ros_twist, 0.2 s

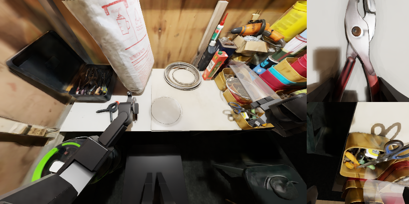R 343 -487 206, 13 -41 -90, 96 29 0, 99. L 488 157 12, 39 2 -92, 5 -100 0, 52. Base. Camera 220 26 568, 51 -3 -86, -2 -100 2

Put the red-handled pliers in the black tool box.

right_twist: {linear: {x: 0.000, y: 0.000, z: 0.000}, angular: {x: 0.00, y: 0.00, z: 0.00}}
right_gripper: {position: 0.099}
left_twist: {linear: {x: -0.012, y: 0.004, z: -0.008}, angular: {x: 0.00, y: 0.05, z: 0.00}}
left_gripper: {position: 0.012}
cmd_vel: {linear: {x: 0.000, y: 0.000}, angular: {z: 0.00}}
